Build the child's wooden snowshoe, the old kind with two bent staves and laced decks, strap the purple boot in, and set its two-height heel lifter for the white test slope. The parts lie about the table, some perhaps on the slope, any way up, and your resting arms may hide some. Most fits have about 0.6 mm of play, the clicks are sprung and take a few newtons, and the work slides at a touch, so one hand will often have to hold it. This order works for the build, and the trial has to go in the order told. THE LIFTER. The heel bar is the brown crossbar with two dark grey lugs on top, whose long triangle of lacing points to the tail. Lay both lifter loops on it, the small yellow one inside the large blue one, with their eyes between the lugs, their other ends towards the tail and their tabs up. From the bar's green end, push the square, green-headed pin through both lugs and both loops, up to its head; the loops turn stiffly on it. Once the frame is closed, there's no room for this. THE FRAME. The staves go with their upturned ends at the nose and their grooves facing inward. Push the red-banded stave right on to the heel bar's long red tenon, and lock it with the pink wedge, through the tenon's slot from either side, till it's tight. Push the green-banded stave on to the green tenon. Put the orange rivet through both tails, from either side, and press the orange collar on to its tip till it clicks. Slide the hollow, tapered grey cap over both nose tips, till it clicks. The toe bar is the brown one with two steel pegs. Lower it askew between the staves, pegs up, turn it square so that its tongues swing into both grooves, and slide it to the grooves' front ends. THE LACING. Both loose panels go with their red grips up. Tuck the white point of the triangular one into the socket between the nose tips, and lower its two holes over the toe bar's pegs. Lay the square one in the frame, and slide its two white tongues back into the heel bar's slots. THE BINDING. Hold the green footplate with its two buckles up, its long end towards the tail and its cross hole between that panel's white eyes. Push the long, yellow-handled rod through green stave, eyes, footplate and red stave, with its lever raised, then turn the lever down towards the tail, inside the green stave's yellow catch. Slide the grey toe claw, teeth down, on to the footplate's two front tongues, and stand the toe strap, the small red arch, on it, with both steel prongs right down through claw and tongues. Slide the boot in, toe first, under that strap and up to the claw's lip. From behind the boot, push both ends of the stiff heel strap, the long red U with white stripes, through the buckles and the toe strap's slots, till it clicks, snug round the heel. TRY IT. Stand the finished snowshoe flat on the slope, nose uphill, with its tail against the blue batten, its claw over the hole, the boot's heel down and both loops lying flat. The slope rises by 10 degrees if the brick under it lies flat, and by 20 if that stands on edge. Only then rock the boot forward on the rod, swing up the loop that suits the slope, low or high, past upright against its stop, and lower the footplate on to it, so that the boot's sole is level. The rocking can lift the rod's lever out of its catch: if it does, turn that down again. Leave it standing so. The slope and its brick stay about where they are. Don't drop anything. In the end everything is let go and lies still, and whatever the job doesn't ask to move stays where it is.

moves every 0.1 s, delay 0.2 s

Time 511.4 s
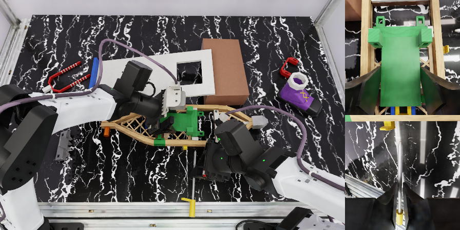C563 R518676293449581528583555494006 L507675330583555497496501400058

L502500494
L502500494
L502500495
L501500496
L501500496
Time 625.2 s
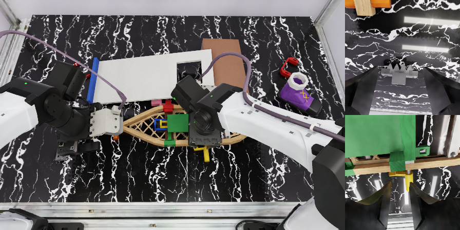C563 R525673312505597522600495497028 L440665311518598503505503400070

R508503491496499497500 L470501502500503515500
R505502494 L473501504501501513500
R503502497 L475501504501500512500
R502502498 L476501504501500511500
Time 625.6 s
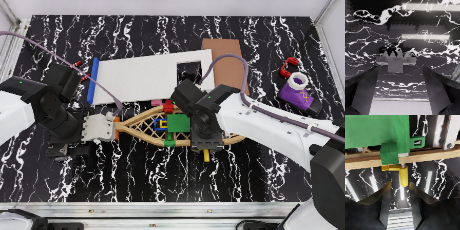C563 R527673309509598518600491498028 L436665310512599501502501400070

L478501504501500510500
L483501503501500509500
L488501502501500507500
L493502501500500505500
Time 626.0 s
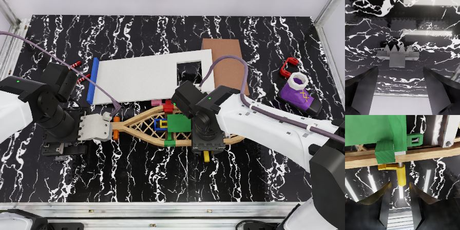C563 R527674308510598517599490498028 L432665311506600503502503400070

L496502500
L498503499
L500502499
L501502499
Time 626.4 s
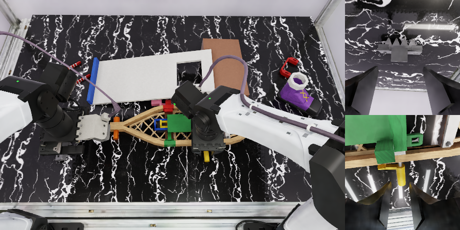C563 R527674308510598517599490499028 L430665312502600504501503400070

L501501499
L501501499
L501501499
hold
L501501499
hold
hold
L501501499
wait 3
R500505501500499500500
R501509501500498499500
R501510501
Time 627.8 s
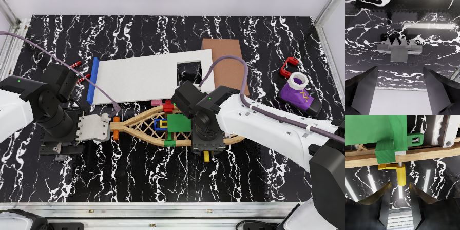C563 R527674308510598517600490499028 L430665312502600503501503400070

R501511502500497499500
R501512503500497499500
R502513503500497498500
R501512502500498498500
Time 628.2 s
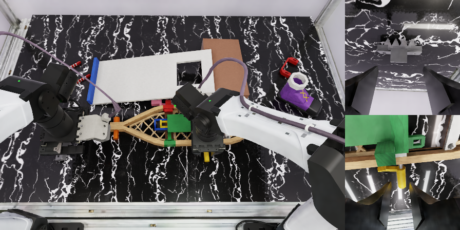C563 R527676308509598518600491501028 L430665312502600503501503400070

R501511502
R501511503
R502509503
R502508502
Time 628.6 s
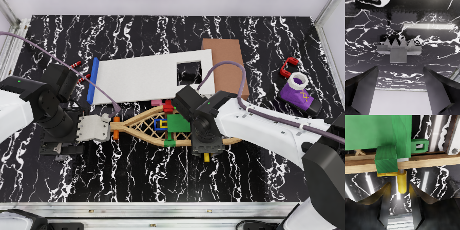C563 R527678308509598518600491502028 L430665311502600503501503400070

R502506502
R502505502
R503504501
R503504501
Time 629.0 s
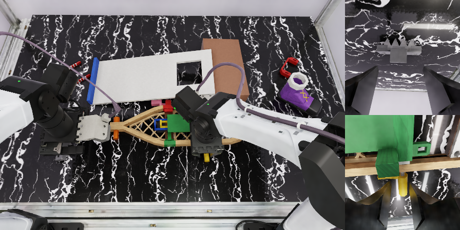C563 R527679309508598518600491502028 L430665311502600503501503400070

R503504501
R502502501
R502501502
R502500502
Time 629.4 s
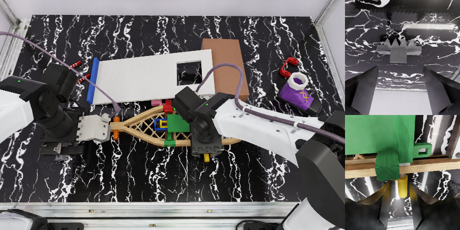C563 R527680308509598517599490503028 L430665311502600503501503400070

R502499502
R501499501
R501499501
hold
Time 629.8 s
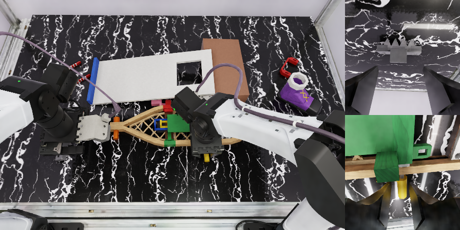C563 R528680308510598517599489503028 L430665311502600503501503400070

hold
R500500500500500500495
R500500500500500500495
R500500500500500500490
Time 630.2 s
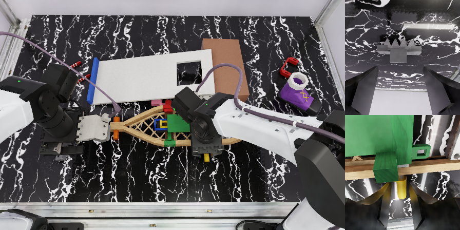C563 R528680309510598518599489503027 L430665311502600503501503400070

R500499500500500500490
R500500500500500500490
R498500500500500501492
R498500500500500501493
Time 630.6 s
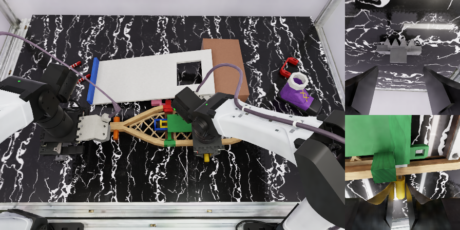C563 R528680309511598518599488503015 L430665311502600503501503400070

R498500500500500501495
R498500500500500501495
R498500500500500501505
R498500500
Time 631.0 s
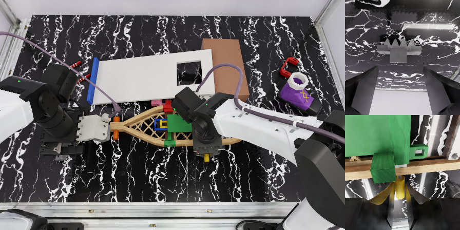C563 R528680309511598518599488503015 L430665311502600503501503400070

R498500500
R498500500
R498500500
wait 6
R498500500500500507500
R498500499499500513500
R499500500499500519500
R498500500499500522500
R498500500499499523500
R498499500499499524500
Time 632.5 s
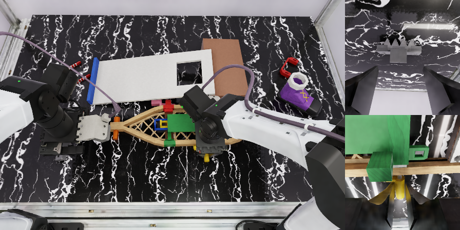C563 R528680309497598517600503503015 L430665311502600503501503400070

R498499500499499524500
R498499500499499524500
R498499500500499523500
R498499500500499522500
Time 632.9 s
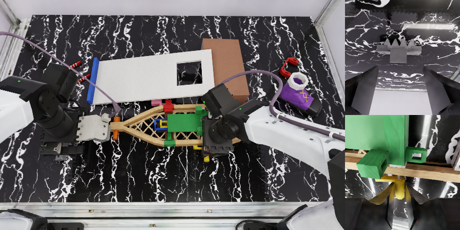C563 R528680309473595516596527503015 L430665311502600503501503400070

R498499502501499520500
R499498503501499518500
R499497507503500513500
R498496511504500509500
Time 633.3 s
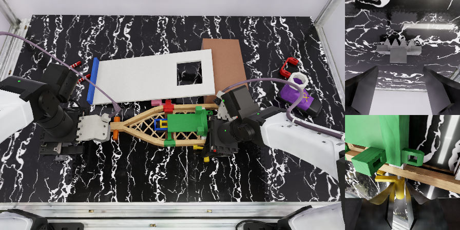C563 R528680309455588516589545503015 L430665311502600503501503400070

R498496515505501505500
R499495519506501503500
R499495519506501502500
R499495520506501502500
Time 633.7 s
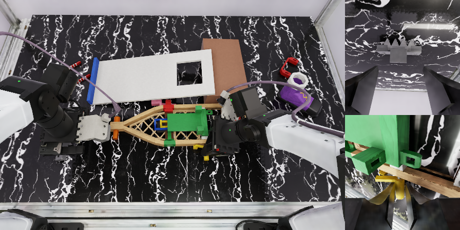C563 R527680310448583517585553503015 L430665311502600503501503400070

R499494521506501501500
R499494523507501501500
R499493522507501501500
R499493521507501500500
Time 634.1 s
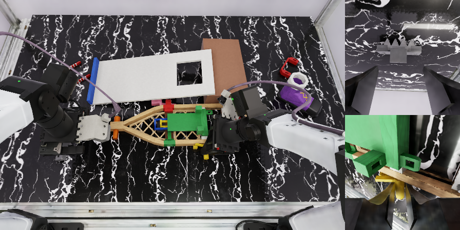C563 R527680311446583517584554503015 L430665311502600503501503400070

R499495518506501500500
R500496515504500499500
R500497512503500499500
R500498509502500499500
R500498508
R500498508
R500498508
R500498509
R500498508
R500498508
R500498508
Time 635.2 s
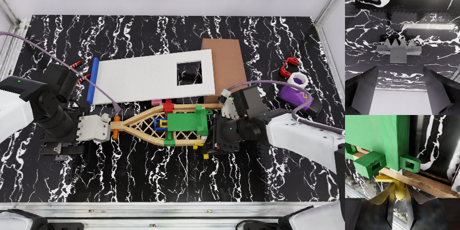C563 R527680311446582517584554503015 L430665311502600503501503400070

R500498507
R500498505
R500498505
R500498504
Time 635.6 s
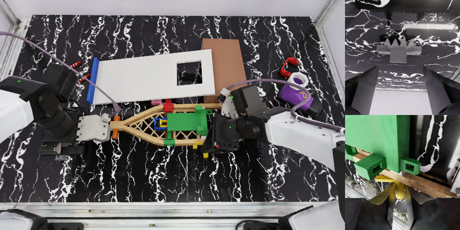C563 R527680312446583516584554503015 L430665311502600503501503400070

R500498504
R500498504
R500498504
R500498504
R500498503
R500498503
R500498503
R500498503
R500498503
R500498503
R500498503
R500498503
R500498505502501495500
R499497507503501489500
R499498507504502483500
R499498507504502479500
R499498507503503478500
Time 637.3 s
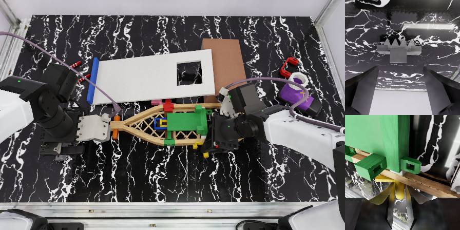C563 R527680312453587516588547504015 L430665311502600503501503400070

R500499507503504477500
R500500506502504477500
R500500505502504477500
R501500504502504478500
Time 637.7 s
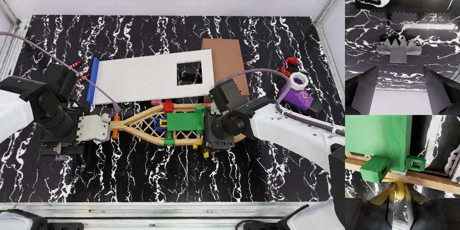C563 R528680312475595517597525507015 L430665311502600503501503400070

R501500503502505479500
R502501502502504482500
R503501501502504484500
R503501501502504490500
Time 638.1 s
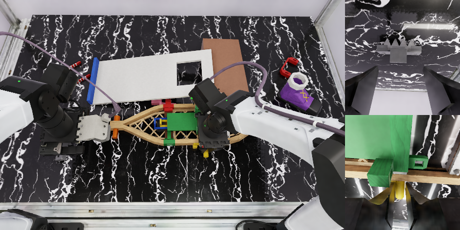C563 R528680312495598517600504507015 L430665311502600503501503400070

R502501500502503494500
R502501500502503496500
R502501500502503496500
R502501500502503496500
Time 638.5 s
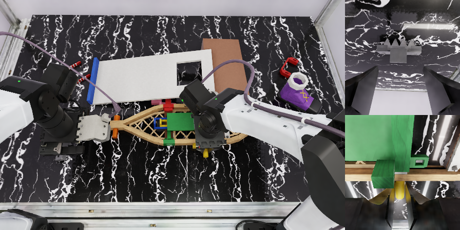C563 R528680312501599517600498506015 L430665311502600503501503400070

R502501501501503496500
R503501501501502497500
R502501501501502498500
R502501500
R502501500
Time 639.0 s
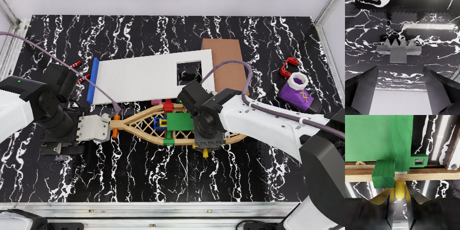C563 R528680312503598518600496505015 L430665311502600503501503400070

R502501500
R502501500
R502501500
R502501496
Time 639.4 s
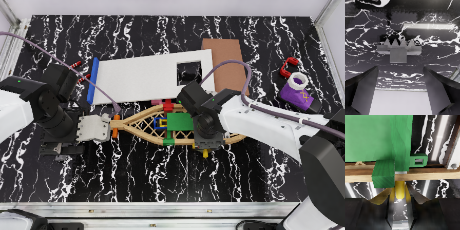C563 R528680312504598519600495504015 L430665311502600503501503400070

R502501492
R501501489
R501501486499499501500
R502501484
R503501482
R503501479497499502500
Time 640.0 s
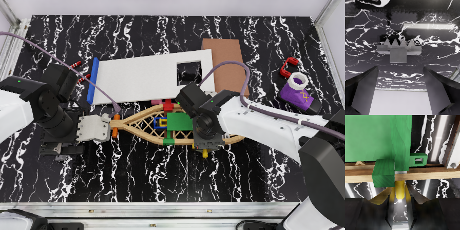C563 R527680312505598521600495503015 L430665311502600503501503400070

R502501477496499502500
R502502477495499501500
R503502477494498501500
R503502477493498501500
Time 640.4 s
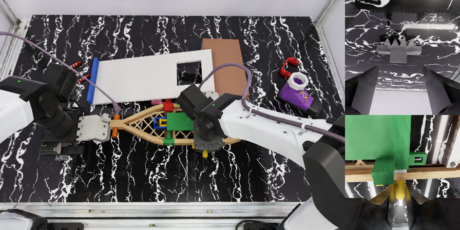C563 R527680312505597524600495502015 L430665311502600503501503400070

R503502477493498501500
R504502477493498501500
R504502478493498501500
R504502478492498501500
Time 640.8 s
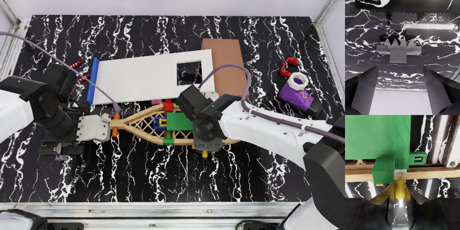C563 R527680312505597525600495502015 L430665311502600503501503400070

R503503480492498500500
R503503483492498500500
R502503485493498500500
R503503487494498500500
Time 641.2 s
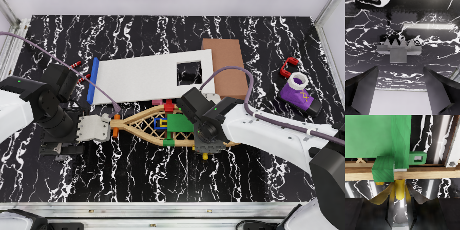C563 R527679310503597525600496502015 L430665311502600503501503400070

R503503488494498499500
R502503491495498499500
R502502494497499499500
R502502497
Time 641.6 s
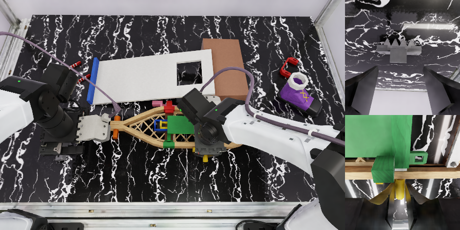C563 R527680308502598521600497502015 L430665311502600503501503400070

R502502499
R501502500
R501502500
R501502501
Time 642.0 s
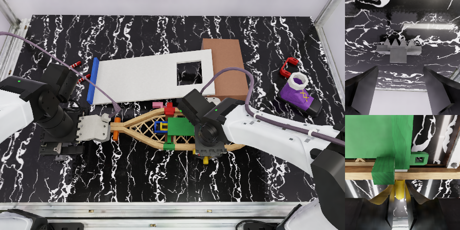C563 R528680307502598519600497503015 L430665311502600503501503400070

R501502501
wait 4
L499508500498501498478
L498514500497501497478
L497517500496501496484
L499517502498501496500
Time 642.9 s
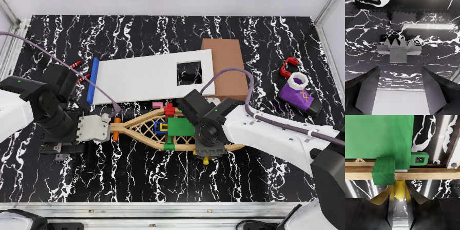C563 R528680307502598519600497503015 L429666311502600502502502400056

L502514505500502496500
L503512506502502497500
L502512506501502497500
L502513506501501497500
